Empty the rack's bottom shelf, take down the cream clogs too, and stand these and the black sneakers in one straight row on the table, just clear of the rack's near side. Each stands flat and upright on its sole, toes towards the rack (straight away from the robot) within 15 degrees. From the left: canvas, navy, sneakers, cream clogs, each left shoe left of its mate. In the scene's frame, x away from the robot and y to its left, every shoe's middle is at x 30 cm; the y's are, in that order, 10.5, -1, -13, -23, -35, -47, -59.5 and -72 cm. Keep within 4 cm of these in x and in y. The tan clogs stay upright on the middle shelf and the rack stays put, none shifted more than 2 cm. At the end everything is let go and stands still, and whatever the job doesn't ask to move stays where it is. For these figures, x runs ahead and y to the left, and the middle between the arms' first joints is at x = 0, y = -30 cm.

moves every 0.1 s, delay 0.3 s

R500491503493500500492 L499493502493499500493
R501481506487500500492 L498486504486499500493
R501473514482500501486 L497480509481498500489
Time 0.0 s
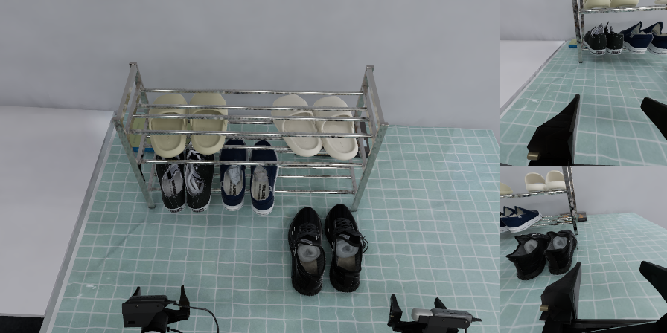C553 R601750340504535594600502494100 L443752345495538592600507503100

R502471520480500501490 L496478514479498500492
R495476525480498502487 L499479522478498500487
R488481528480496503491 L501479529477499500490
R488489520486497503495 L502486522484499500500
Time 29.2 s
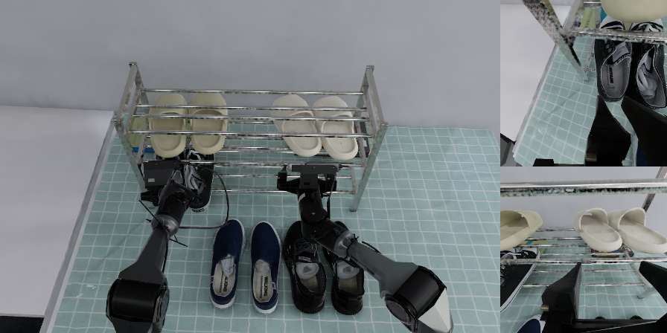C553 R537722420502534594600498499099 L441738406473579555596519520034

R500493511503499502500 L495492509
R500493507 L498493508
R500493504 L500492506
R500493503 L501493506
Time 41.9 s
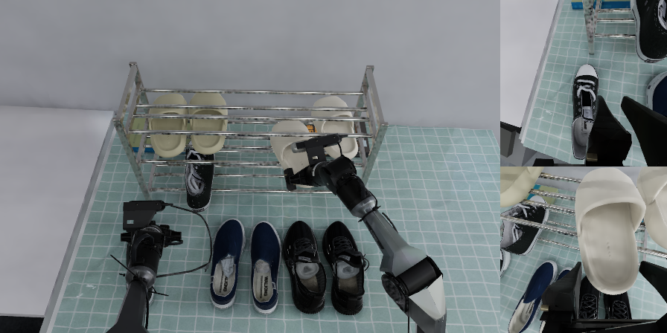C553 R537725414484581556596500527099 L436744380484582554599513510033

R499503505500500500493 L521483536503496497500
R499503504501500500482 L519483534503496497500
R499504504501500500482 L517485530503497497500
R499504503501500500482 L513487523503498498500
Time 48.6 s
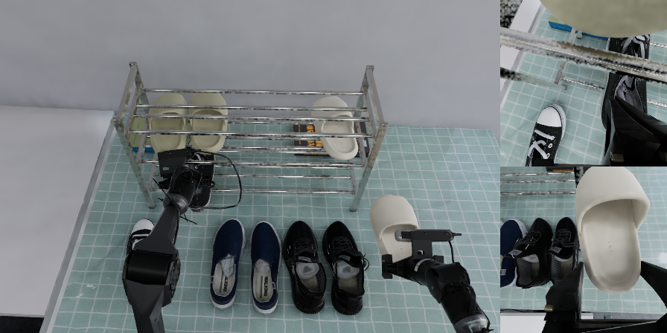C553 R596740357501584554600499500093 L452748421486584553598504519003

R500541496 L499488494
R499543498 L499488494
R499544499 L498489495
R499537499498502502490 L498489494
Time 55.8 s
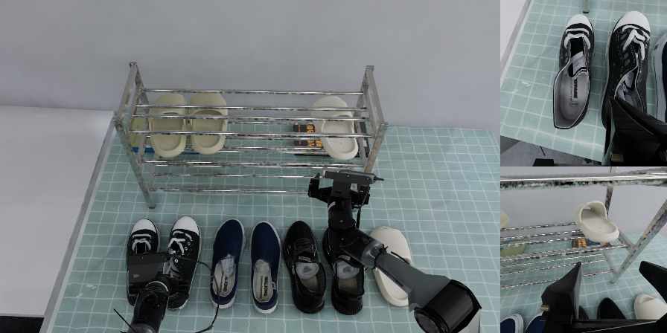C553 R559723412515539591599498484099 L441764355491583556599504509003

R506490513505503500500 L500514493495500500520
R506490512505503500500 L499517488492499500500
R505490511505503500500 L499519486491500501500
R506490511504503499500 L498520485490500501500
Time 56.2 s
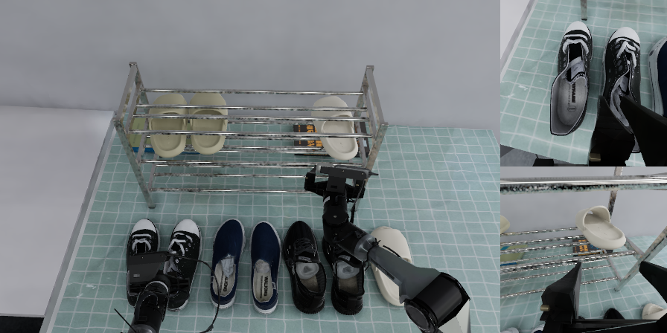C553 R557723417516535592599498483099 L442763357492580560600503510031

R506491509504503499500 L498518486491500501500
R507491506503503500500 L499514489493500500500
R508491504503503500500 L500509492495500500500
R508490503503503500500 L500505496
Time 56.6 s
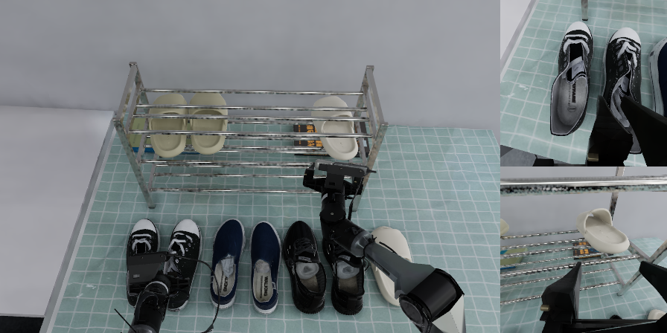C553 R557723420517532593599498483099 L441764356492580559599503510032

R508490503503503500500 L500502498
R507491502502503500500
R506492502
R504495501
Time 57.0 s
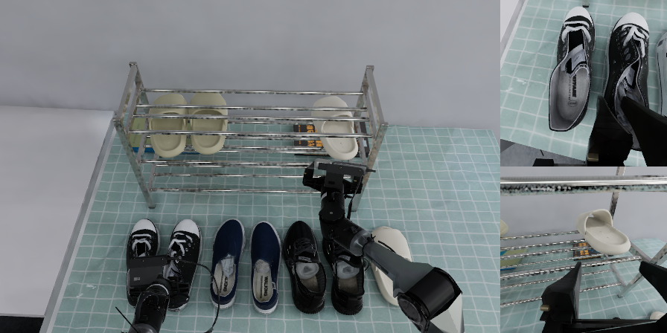C553 R557722421517531593598498482099 L441766354492583555599504509032

R502498500
hold
hold
hold
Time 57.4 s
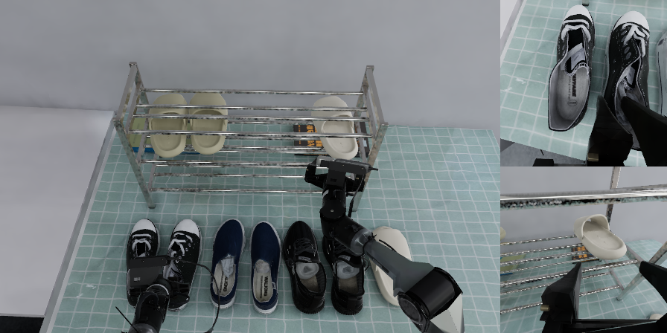C553 R558720421519530594598499480099 L441767354492583555599504510032

R504502509502502500500 L500490500
R509505520503504500500 L501481498
R511507526503504499500 L502468499
R511508526503503499500 L502457500503500501500
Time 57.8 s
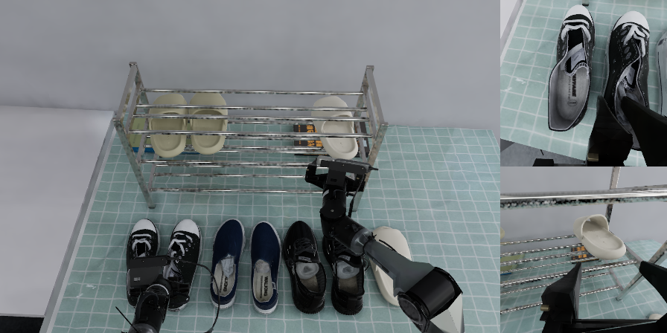C553 R559720422520529593598498480099 L441767354492584554599504509032

R507504519502502499500 L502464500503500501500
R504503517 L502463502505500501500
R502503516 L501462503506500500500
R500504513 L500466504506500500500
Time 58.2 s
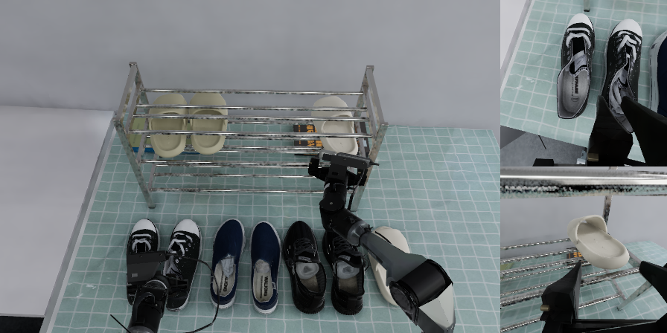C553 R563722429525527593597498475099 L442759353491584553599504510032

R496505511 L500470504506500501500
R492504511 L500473503505500501500
R492503508 L500479503505500500500
R488503505 L499486502504500500500
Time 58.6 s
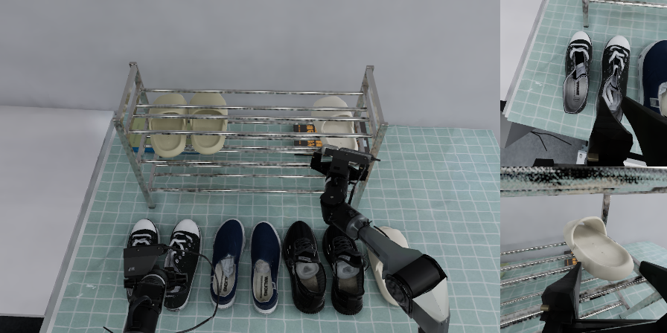C553 R565723433527526593596499473099 L442749353491583556599504510032

R485503502 L499491502503500500500
R486503501 L500492502503500500500
R486503499 L500492502503500500500
R485504498 L500492502503500500500
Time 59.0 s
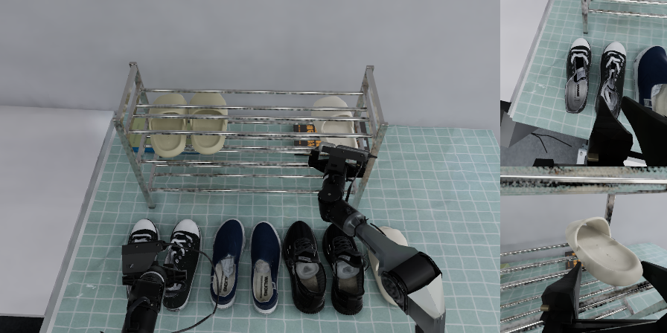C553 R563723436526525593596498473099 L442745354491582557599505510032

R485504498 L499493501
R485504499 L500496501
R491504499 L500498500
R497504499
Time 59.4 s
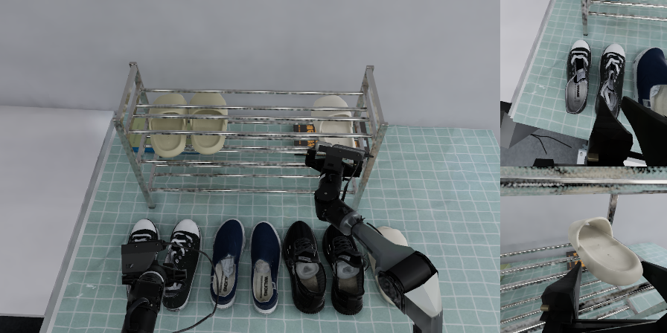C553 R561723436527525593596498473099 L442744354491581558599505510032

R498504499
R497504499
R495503499
R495503499
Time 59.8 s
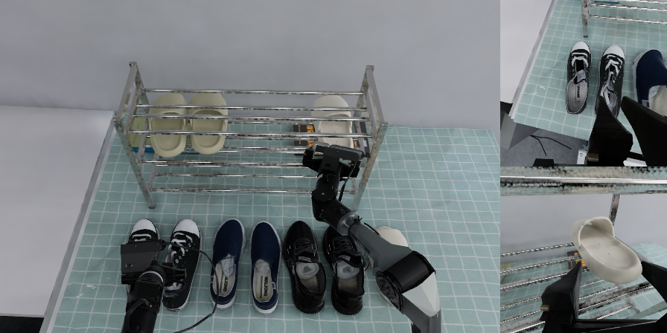C553 R560723436526525593596498473099 L442743354491580559599504510032

R495503499
R495502499
R496502499
R497501499
R498500500
hold
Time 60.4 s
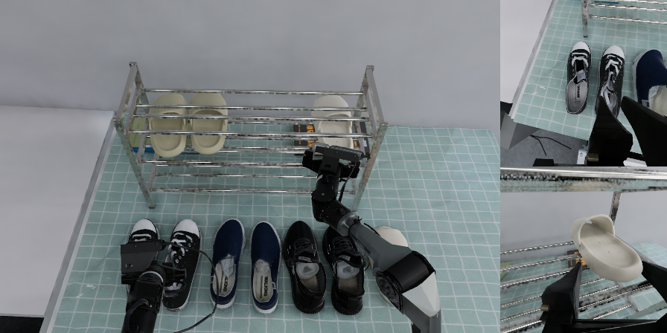C553 R560724436526526593596498473099 L442743354491580559599504510032

hold
hold
hold
hold
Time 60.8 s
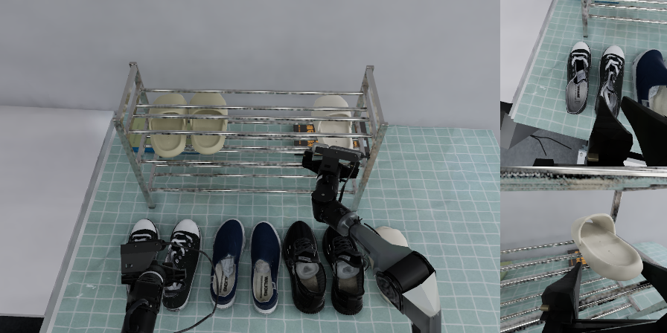C553 R559724436525526593597498474099 L442743354491580559599504510032

R502500503500495500500
R504500505500491501500
R505499507500488501500
R507499508500489501500
R506499506500493500500
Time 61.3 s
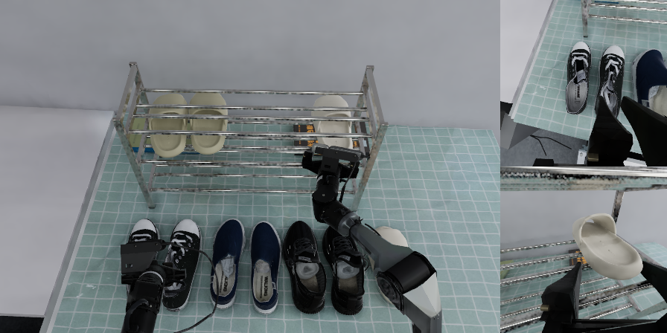C553 R559724436523526594597498477099 L442743354491580559599504510032

R504499503
R504498502500500500494
R504497501500501501494
R504498501500501501490
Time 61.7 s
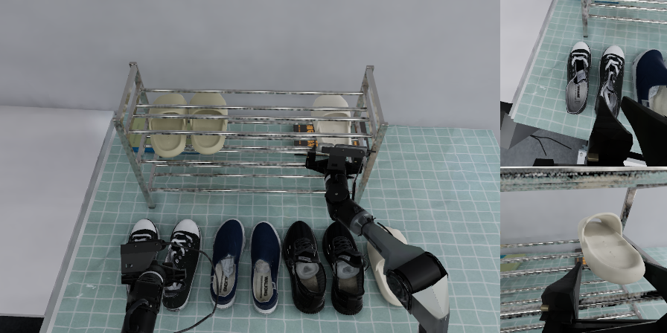C553 R559725438510527596599499490099 L442743354491580559599504510032

R503499500500501501493
R503498500500501501491
R502498500500501501493
R502498500500501501486
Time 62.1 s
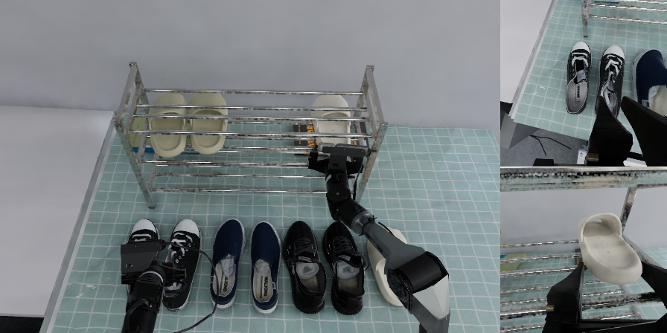C553 R559725438510527596600499490090 L442743354491580559599504510032

R503499500500501501486
R502497494499501501487
R501494487
R498494479498501501490
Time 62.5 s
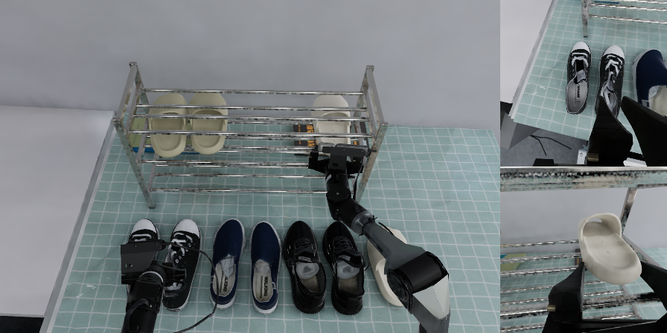C553 R559725438510527596600499490089 L442743354491580559599504510032

R495495474498501501490
R491496469498501500490
R490497468498502500490
R494497478
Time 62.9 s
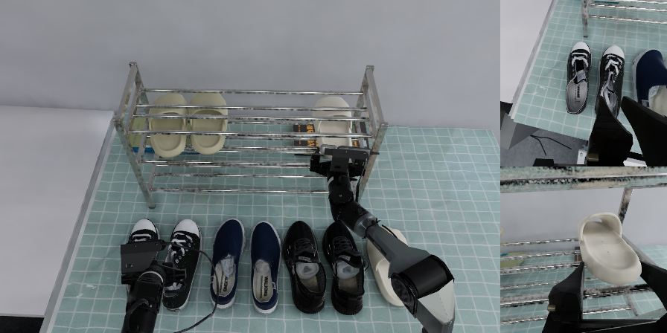C553 R560724434509530595600500490089 L442743354491580559599504510032

R495497480499502500490
R496497481499502499490
R496497481
R497497485499502500490
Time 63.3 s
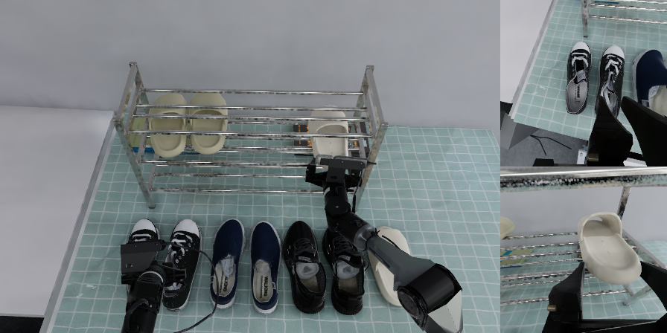C553 R556724425509532594600500491089 L442743354491580559599504510032

R498497488
R499497490
R499498490
R499498490500501499490
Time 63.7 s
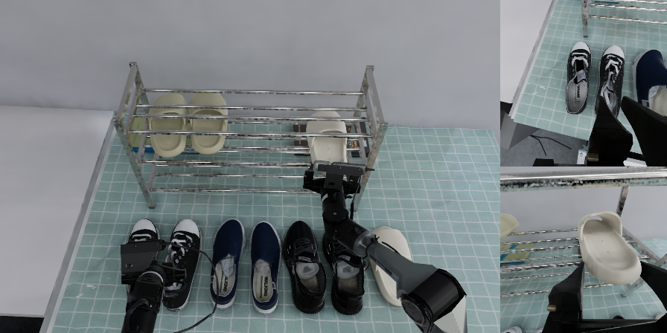C553 R554724420509534594600500490089 L442743354491580559599504510032

R499498490
R498498490499502500490
R499497493
R500497495
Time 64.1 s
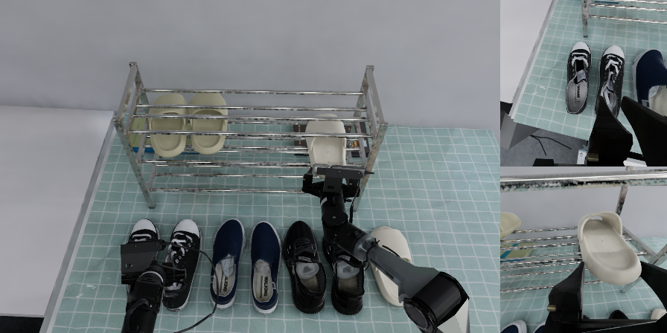C553 R553724417509535593600499490089 L442743354491580559599504510032

R501498498
R501498499
R501498499
R502498499
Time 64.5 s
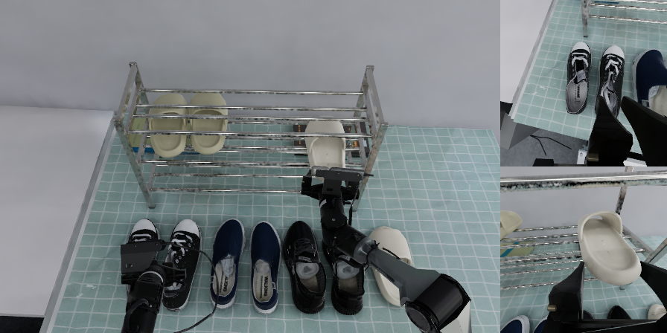C553 R552723415510536593600499490089 L442743354491580559599504510032

R502498499
R502498500
R501498500
R501498500
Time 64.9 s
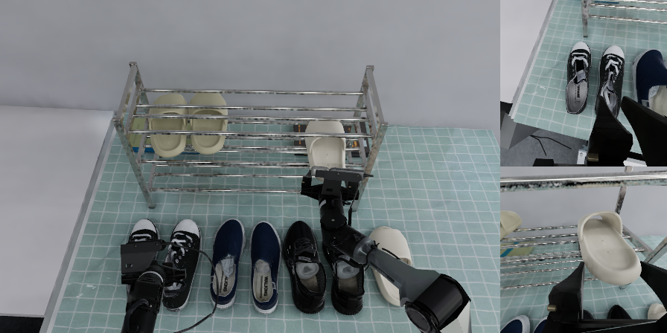C553 R552723415510536593599499490089 L442743354491580559599504510032

R501498501
hold
hold
hold
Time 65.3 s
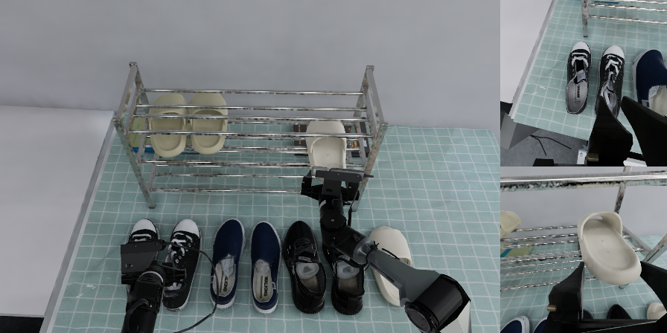C553 R553723414511536593599499489089 L442743354491580559599504510032

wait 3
R500500500501499500514
R500501500501499500512
R499501500500499500509
R499504499
R499505498492498500500
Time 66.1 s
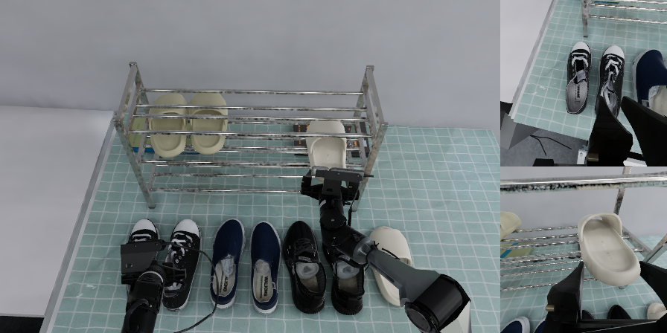C553 R553723415511535593599499489094 L442743354491580559599504510032

R499506497486496501500
R499505497480495502500
R500504497478494503500
R499504496477493502500
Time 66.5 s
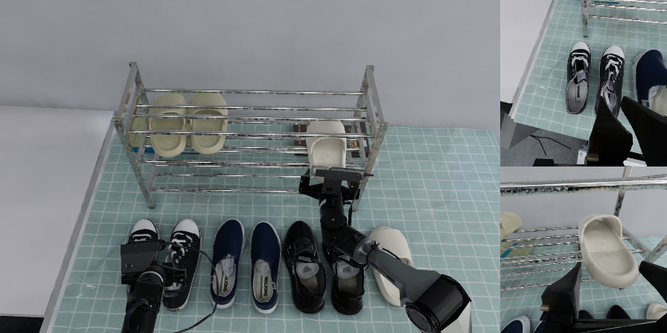C553 R552723414510538592599499490099 L442743354491580559599504510032

R499505495477493502500
R500507497476494501500
R500511500475494500500
R499513506478494500500
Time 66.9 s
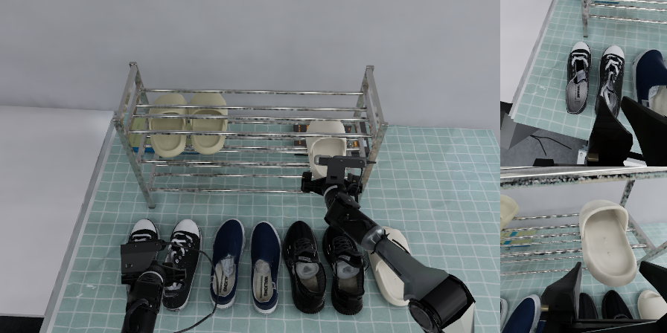C553 R553723413504558581600501495099 L442743354491580559599504510032

R499513510482495500500
R498512510486496500500
R498510506491497499500
R498509503495498500500
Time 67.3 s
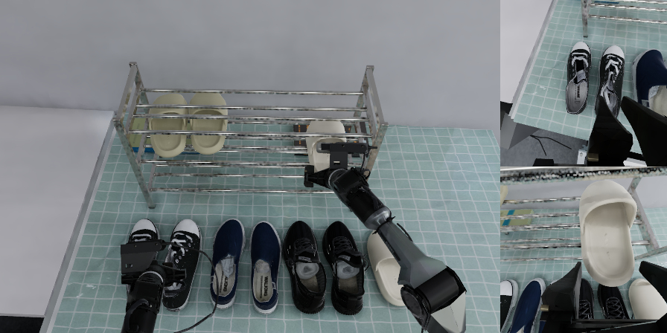C553 R553723414500576566600501499099 L442743354491580559599504510032

R499508502498499500493
R499507502499499500493
R499506502499499500490
R499506502499499500493
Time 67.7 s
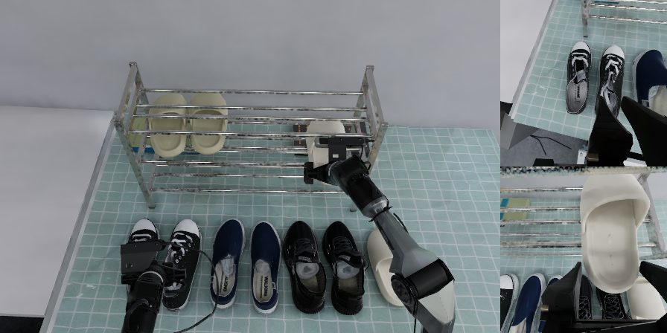C553 R553725415499581559600500501098 L442743354491580559599504510032

R499506502499499500483
R499506502499500500483
R499506502499500500484
R499506502
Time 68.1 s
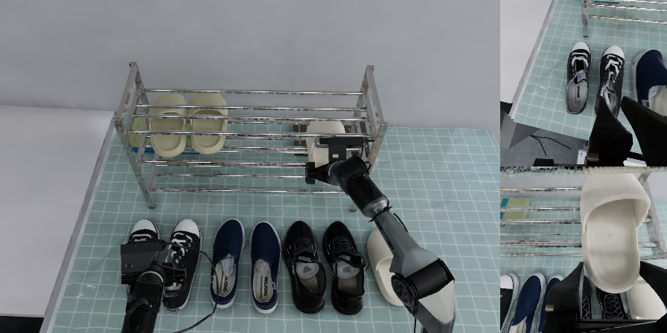C553 R553725415499581559600500501091 L442743354491580559599504510032

R499499500
R499492498
R500492497
R500493496
R500494496
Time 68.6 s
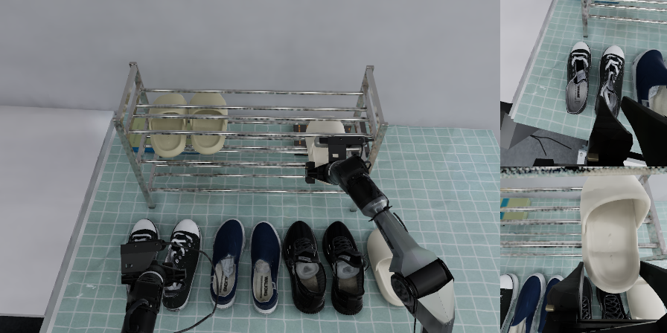C553 R553725416499581559600500502091 L442743354491580559599504510032

R501494496
R500494496
R500494496
R500495496
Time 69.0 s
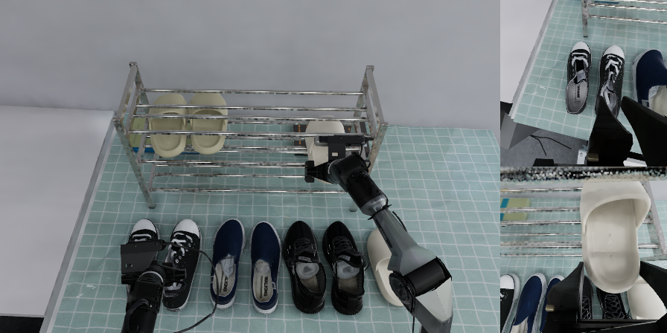C553 R553725416499582558600500501091 L442743354491580559599504510032

R500496497
R500496498
R501496498
R501497498
R501497499
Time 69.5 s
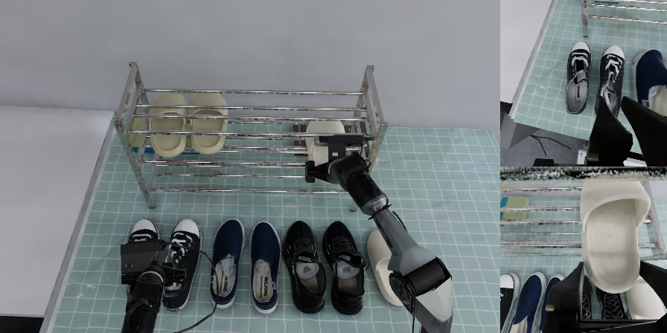C553 R553724416499582557600500501091 L442743354491580559599504510032

R500497500
R500497500
R500497500
R500498501
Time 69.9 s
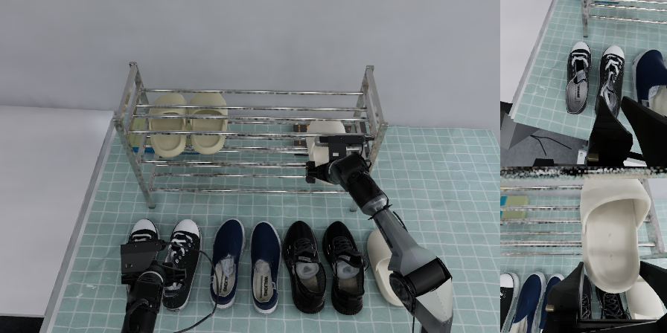C553 R553724415500582557600500501091 L442743354491580559599504510032

R499498501
R499498501
R499498501
R499498501
R499498501
R499498501
R499499501
R500499502
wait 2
R500500488
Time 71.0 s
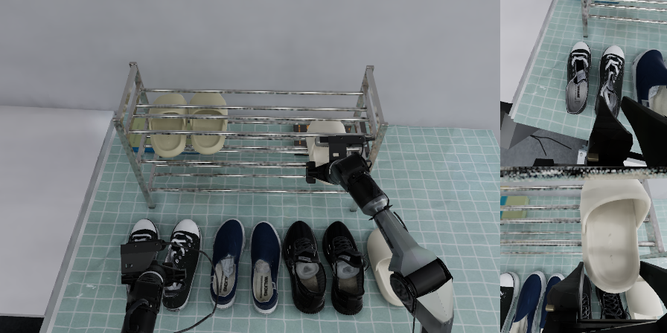C553 R553724415500582557600500501091 L442743354491580559599504510032

R500500476
R500500465501500500490
R500499460
R500500460502501500490
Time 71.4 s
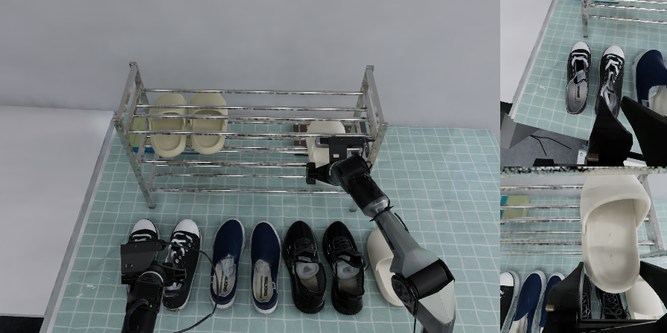C553 R553724413499582557600500502091 L442743354491580559599504510032

R500500460
R501500460
R501500459502501500490
R501500473
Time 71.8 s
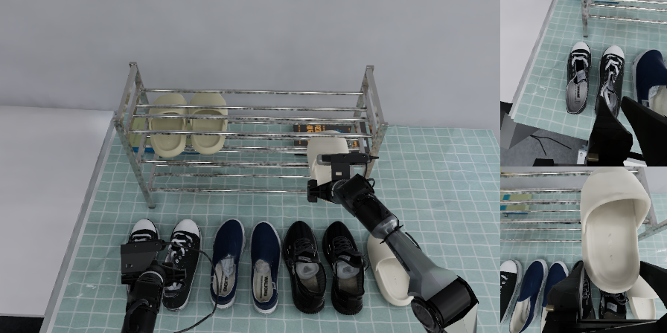C553 R553724399499582558600500502091 L442743354491580559599504510032

R502500473
R502501468
R504502461
R503502472
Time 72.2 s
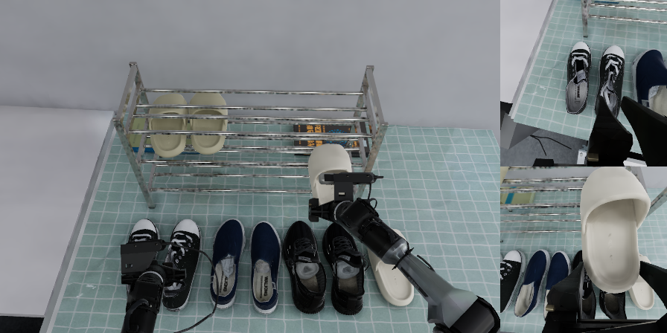C553 R552723386498580559600501502091 L442743354491580559599504510032

R514507475
R524511474499502498490
R530513470499503498490
R534513477499503498490
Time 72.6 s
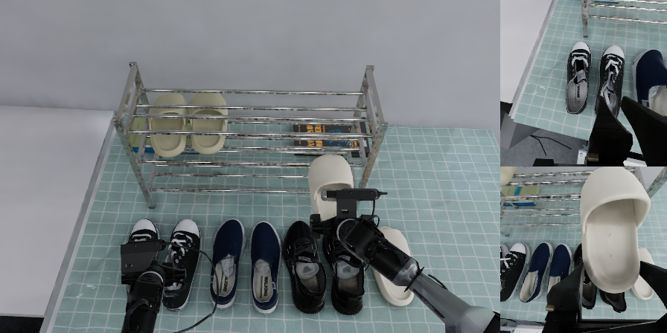C553 R552722375497579561600502503091 L442743354491580559599504510032

R537514485
R540515489498501498490
R528512494
R527512493497500499490
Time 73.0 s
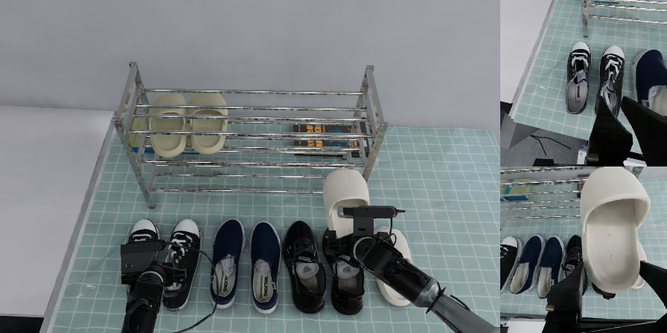C553 R562725366499580560600501500091 L442743354491580559599504510032

R531514492
R538517490497501499490
R526513492497500499490
R526513492497500499490
